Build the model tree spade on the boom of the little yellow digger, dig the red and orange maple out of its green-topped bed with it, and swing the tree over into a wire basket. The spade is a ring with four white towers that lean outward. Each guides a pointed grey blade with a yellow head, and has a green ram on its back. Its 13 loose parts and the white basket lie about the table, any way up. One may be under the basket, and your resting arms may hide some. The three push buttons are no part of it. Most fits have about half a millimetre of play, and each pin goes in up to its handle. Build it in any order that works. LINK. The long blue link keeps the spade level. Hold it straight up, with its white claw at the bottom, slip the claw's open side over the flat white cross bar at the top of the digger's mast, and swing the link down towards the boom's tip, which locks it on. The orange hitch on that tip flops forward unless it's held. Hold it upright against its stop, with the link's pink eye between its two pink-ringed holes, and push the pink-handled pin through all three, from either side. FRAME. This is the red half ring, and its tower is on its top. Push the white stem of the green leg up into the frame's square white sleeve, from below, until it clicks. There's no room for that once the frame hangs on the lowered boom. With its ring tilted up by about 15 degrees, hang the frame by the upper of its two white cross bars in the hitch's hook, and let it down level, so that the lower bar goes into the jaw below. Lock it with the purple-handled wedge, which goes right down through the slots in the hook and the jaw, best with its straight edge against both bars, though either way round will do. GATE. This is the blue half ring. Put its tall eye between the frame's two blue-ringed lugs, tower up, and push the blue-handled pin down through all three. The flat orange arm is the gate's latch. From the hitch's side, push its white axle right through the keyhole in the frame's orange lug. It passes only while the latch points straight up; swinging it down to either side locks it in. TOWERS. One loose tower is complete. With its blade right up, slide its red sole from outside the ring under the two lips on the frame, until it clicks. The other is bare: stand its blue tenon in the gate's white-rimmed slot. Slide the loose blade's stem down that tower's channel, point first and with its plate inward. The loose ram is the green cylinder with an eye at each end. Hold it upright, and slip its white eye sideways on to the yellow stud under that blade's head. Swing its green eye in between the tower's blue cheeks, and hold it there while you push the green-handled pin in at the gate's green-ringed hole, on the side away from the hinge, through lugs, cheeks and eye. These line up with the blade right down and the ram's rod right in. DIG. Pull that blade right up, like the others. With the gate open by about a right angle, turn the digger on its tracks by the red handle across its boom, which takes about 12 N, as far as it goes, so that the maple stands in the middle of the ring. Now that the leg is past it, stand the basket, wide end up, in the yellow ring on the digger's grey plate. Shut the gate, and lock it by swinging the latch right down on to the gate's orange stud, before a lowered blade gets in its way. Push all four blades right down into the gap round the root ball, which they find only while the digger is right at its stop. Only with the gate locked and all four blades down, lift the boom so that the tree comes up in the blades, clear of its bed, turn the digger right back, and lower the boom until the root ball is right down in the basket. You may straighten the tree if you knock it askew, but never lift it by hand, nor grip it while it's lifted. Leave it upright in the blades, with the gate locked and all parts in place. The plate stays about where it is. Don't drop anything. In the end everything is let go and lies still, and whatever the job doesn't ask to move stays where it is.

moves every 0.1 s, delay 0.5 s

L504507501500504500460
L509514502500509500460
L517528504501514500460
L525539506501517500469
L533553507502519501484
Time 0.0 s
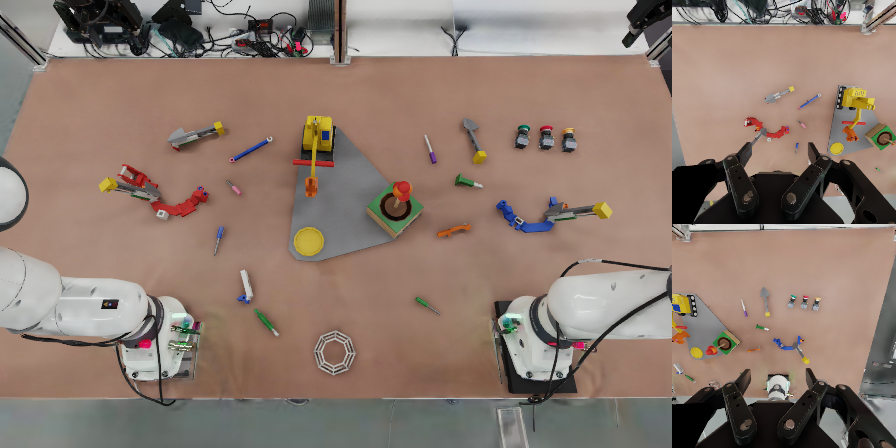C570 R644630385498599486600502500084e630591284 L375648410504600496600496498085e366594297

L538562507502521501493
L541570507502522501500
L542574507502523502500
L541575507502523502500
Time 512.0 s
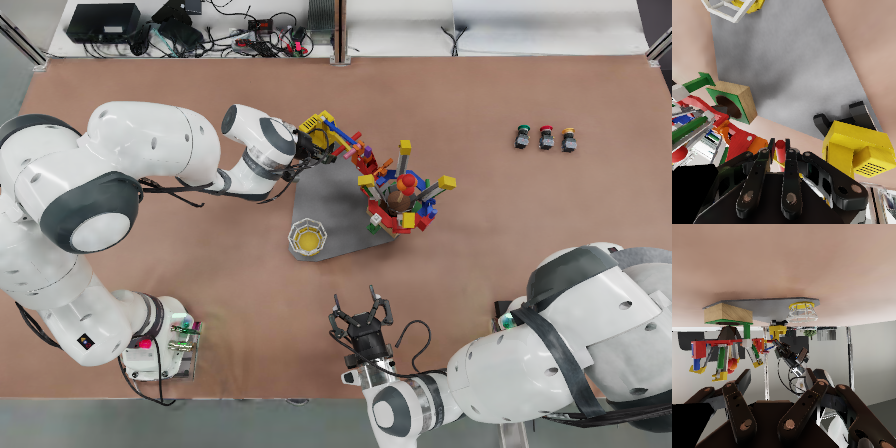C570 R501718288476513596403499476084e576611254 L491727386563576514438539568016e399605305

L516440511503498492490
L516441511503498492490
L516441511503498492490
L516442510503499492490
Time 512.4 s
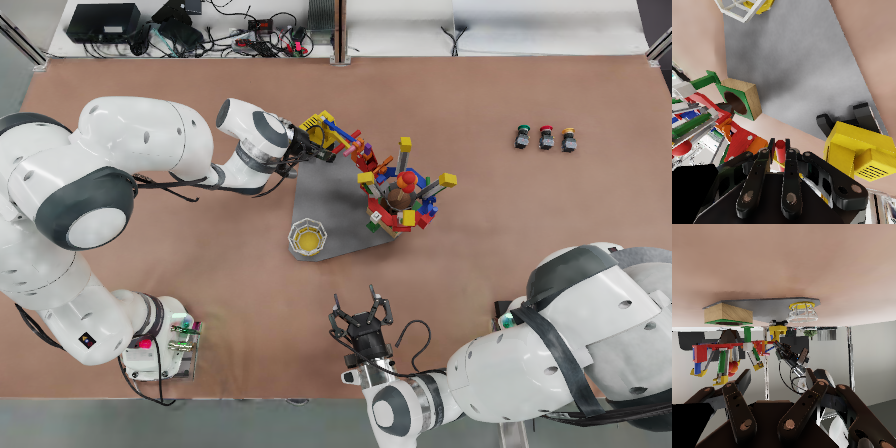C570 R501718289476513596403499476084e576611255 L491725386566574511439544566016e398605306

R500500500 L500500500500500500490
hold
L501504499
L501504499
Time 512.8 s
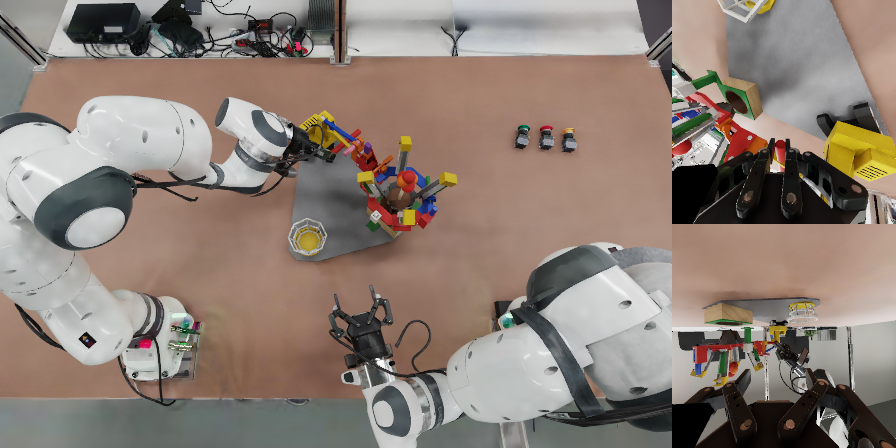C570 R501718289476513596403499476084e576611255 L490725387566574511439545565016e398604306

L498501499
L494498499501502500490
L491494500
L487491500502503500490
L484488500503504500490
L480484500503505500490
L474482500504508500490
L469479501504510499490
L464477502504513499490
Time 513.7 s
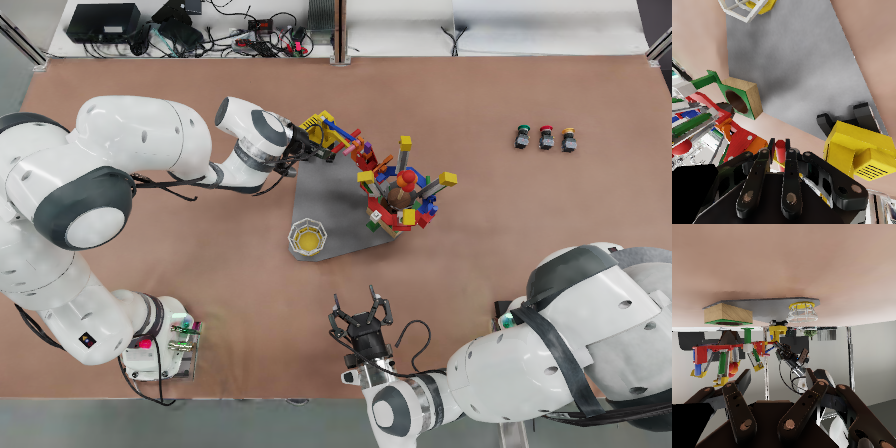C570 R501718289476513596403499476084e576611255 L490725386566574510439545565016e397604306

L461476503504514499490
L459475505504515498490
L459475507505515498490
L458474509505515498490
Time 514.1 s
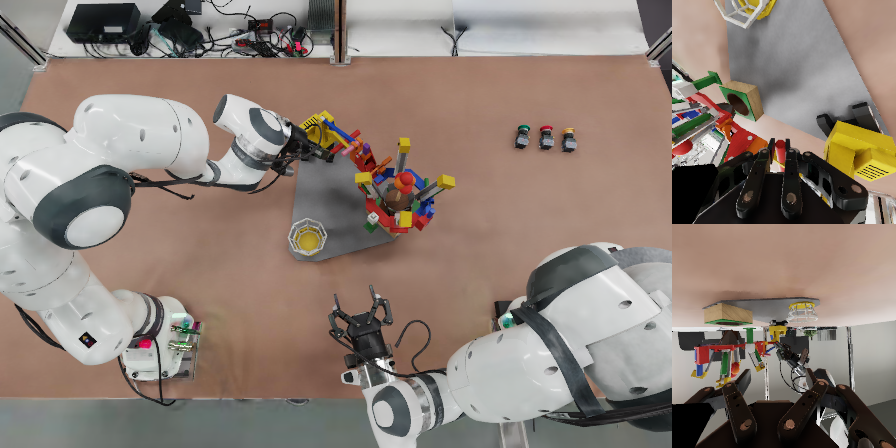C570 R501718289476513596403499476084e576611255 L489725386567574506443545569016e396604306

L458474511504515498490
L459474513504514498490
L460473515503514497490
L463473517503514497490
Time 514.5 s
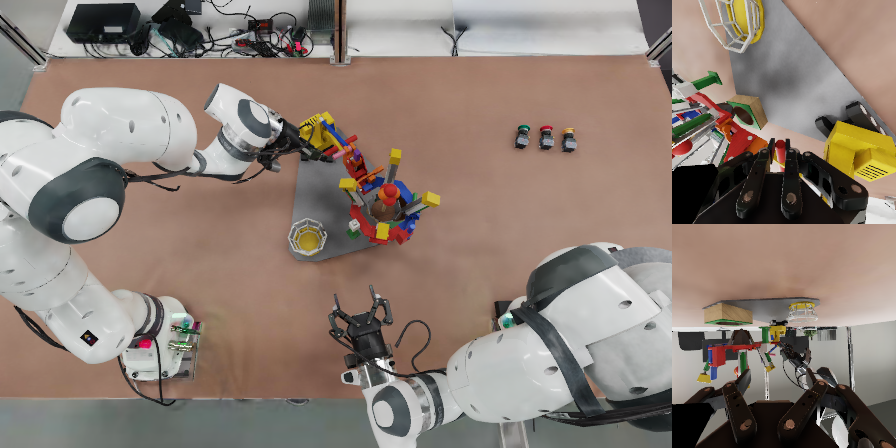C570 R501718289476513596403499476084e576611255 L483725385567574495455545577016e394603307

L465473519503514497490
L468472521503514497490
L500500500500500500490
L500500500500500500490
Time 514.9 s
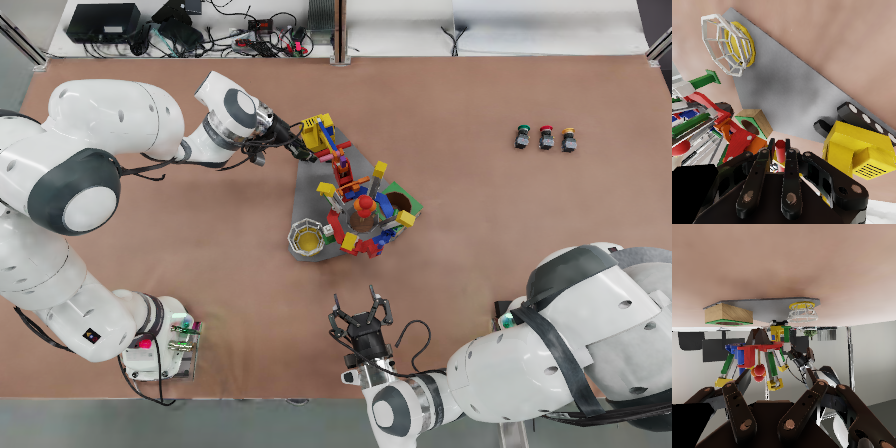C570 R501718289476513596403499476084e576611255 L476725384564575485469544584017e391603309

L507501498500497500490
L507500498500497499490
L507499499500497499490
L507498499500497499490
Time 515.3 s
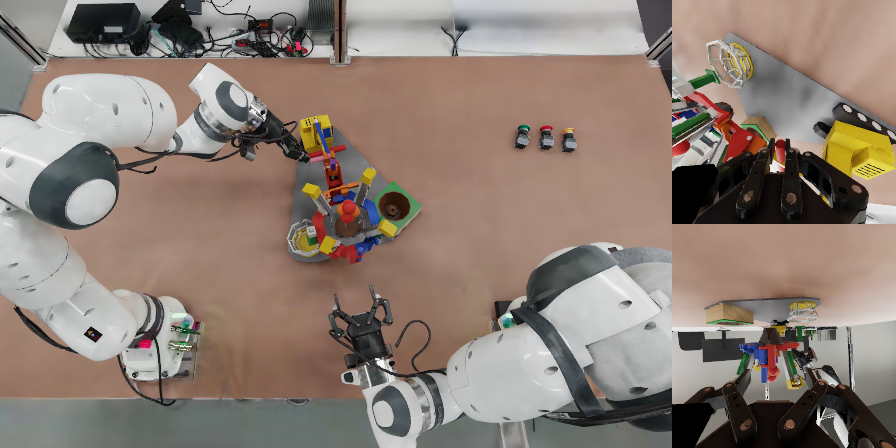C570 R501718289476513596403499476084e576611255 L472725384562575478477544587016e390604310

L507498499500497499490
L506498499500497499490
L503496501
L499494503500498498490
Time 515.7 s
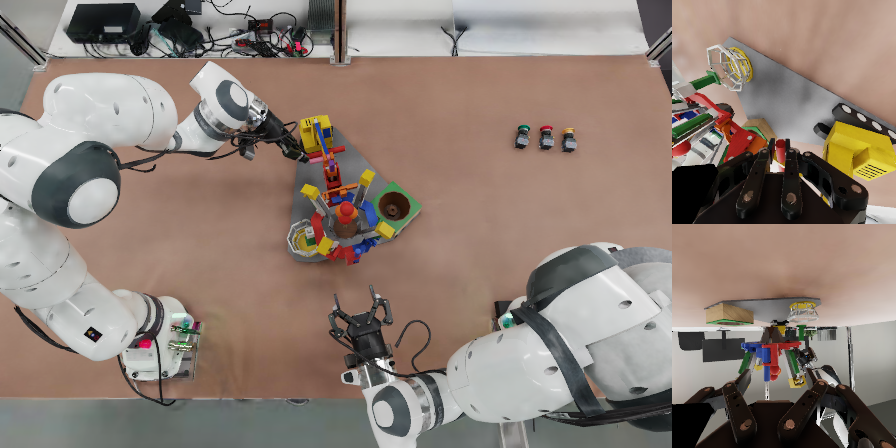C570 R501718289476513596403499476084e576611255 L472725384561576479476543587016e390604310

L496491504
L492489506499499498490
L489488508499500498490
L485486509500501498490
L480485511500503498490
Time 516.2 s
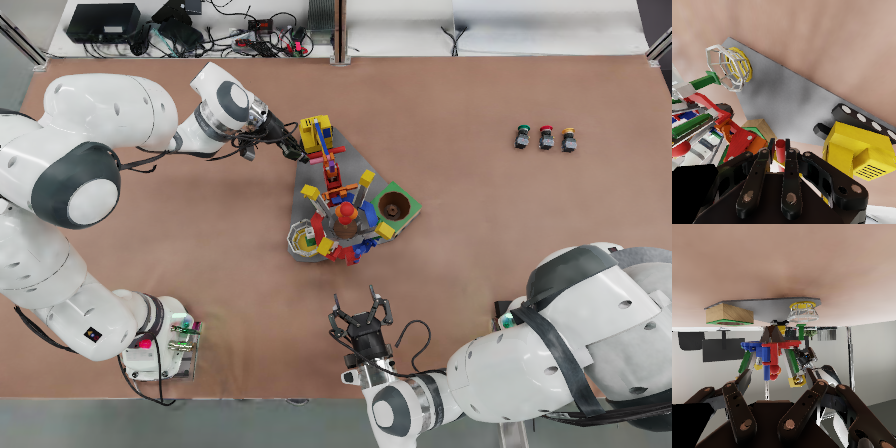C570 R501718289476513596403499476084e576611255 L472725384561576479476543587016e390604310

L476484513500505498490
L471485514500508499490
L467486516501510499490
L466487517501512499490
L465486518501512499490
L466486519502511499490
L467486519502510499490
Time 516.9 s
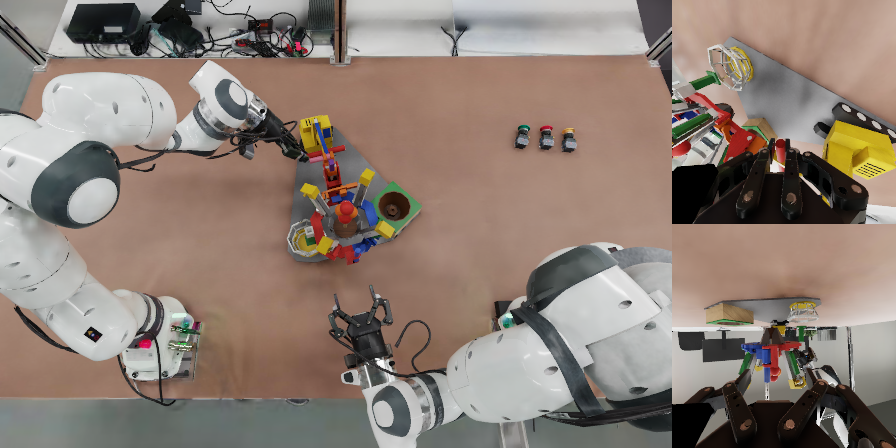C570 R501718289476513596403499476084e576611255 L471724385561576478478544587016e390604311

L467486520502509499490
L467486521502509499490
L466486522502508499490
L466486522502507500490
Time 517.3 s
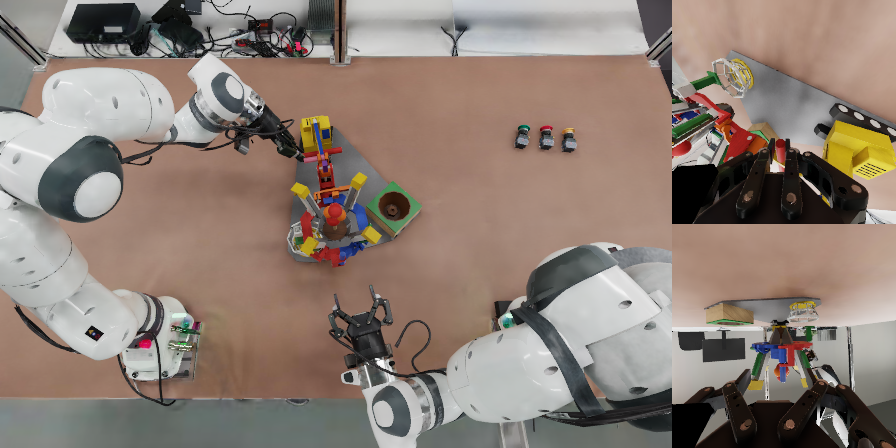C570 R501718289476513596403499476084e576611255 L468724385559576472486544589016e390605313

L466486523502507500490
L465486524502506500490
L465486525502506500490
L464486526502505500490
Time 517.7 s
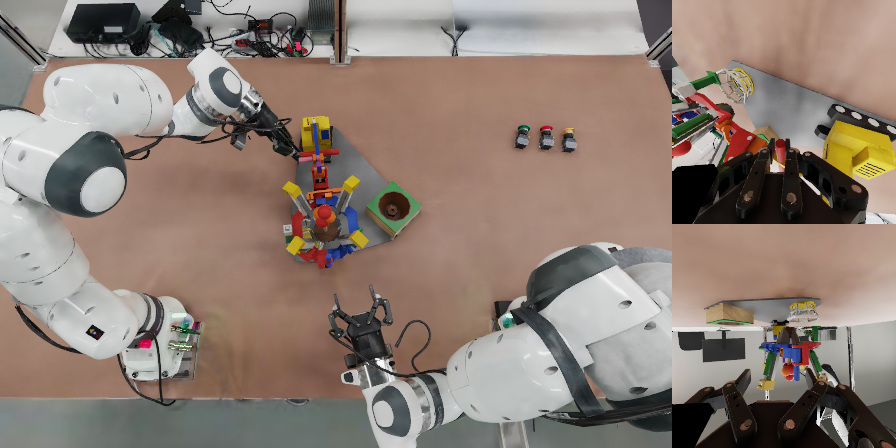C570 R501718289476513596403499476084e576611255 L466724386557576468492544589016e390606315

L466486525502504500490
L467486524502503500490
L469486524
L469486523
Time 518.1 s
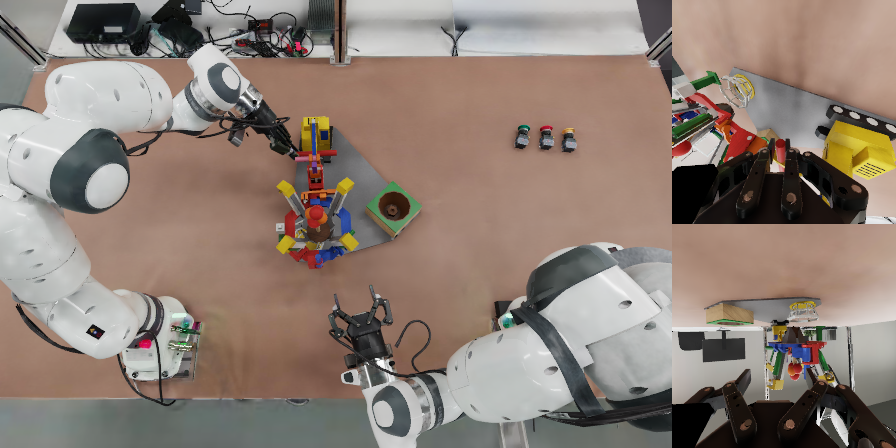C570 R501718289476513596403499476084e576611255 L464724387555576465497544590016e390607316

L470486523
L470486523
L470486523
L470486523
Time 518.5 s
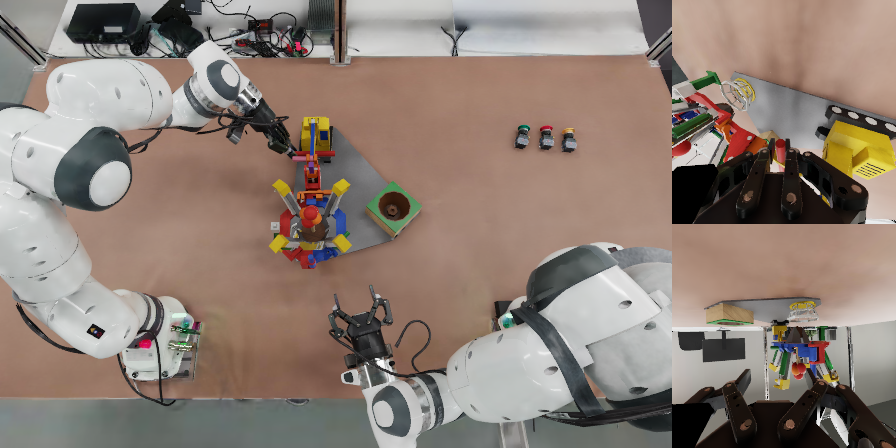C570 R501718289476513596403499476084e576611255 L463724387554576463499544590016e390608317

L469489523
L469493522
L468496522
L467499523
L464499524502502500490
L462500525502503500490
L459501526502504501490
L458501527502504501490
L459501527502503502490
L458501527502503502490
L457502528502503503490
L457502527502502503490
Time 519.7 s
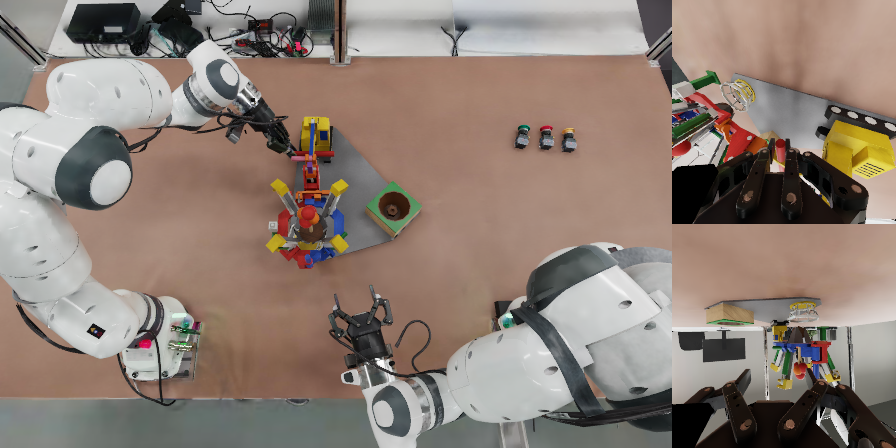C570 R501718289476513596403499476084e576611255 L462724387554575462502544590016e390608318

L458502527502502503490
L459502527502501503490
L459502527502501503490
L459502527502501503490
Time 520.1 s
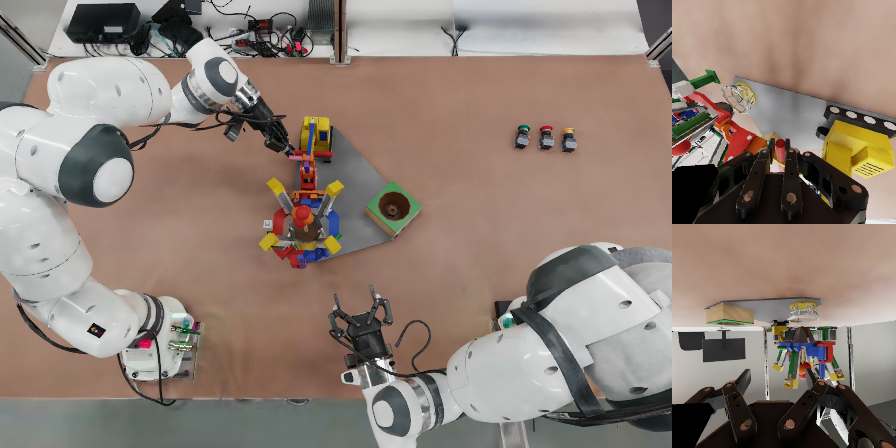C570 R501718289476513596403499476084e576611255 L461724388553575461505544590016e390609319

L459502527502501503490
L459502527503501503490
L459502527503501503490
L464503524503500503490
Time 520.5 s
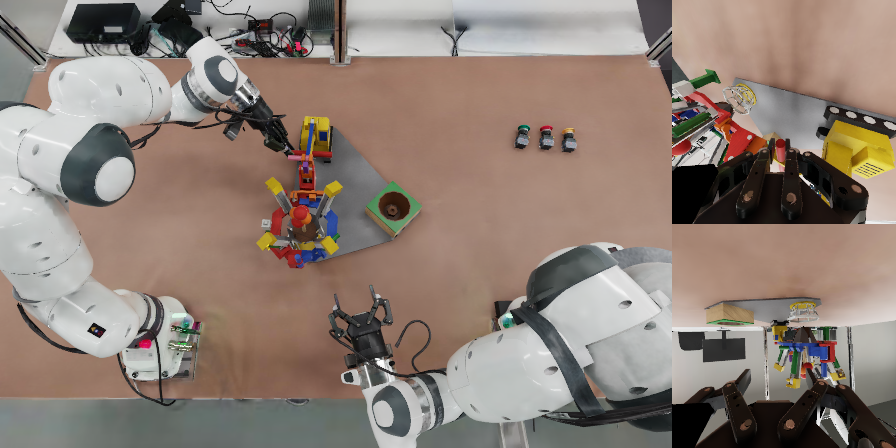C570 R501718289476513596403499476084e576611255 L461724388553575460505544590016e390609319

L469504521503499502490
L474505517503498502490
L478507514503497501490
L483508511504496501490
L487510508504495501490
L489513506507496500490
L491516504508496500490
L492517503510496499490
L493518503510497499490
L493519503510497499490
L493518502510497499490
